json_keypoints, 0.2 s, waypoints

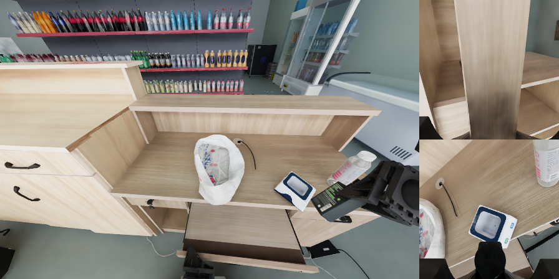R 360 -301 176, 68 10 -73, -35 -82 -45, 32. L 267 134 -127, 94 1 -34, -34 1 -94, 48. Camera 185 42 493, 78 7 -62, 8 -100 -2
{"right": {"points": [278.9, -313.1, 263.4, 369.7, -279.4, 187.9, 351.3, -321.9, 164.6]}, "left": {"points": [154.0, 132.4, -85.9, 255.3, 134.5, -158.5, 278.4, 133.8, -94.8]}}

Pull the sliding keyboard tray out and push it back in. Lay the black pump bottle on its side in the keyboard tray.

{"right": {"points": [247.7, -298.0, 260.3, 336.9, -259.5, 186.9, 321.2, -290.2, 163.5]}, "left": {"points": [129.4, 135.5, -87.6, 230.7, 135.7, -158.6, 252.2, 134.9, -102.3]}}
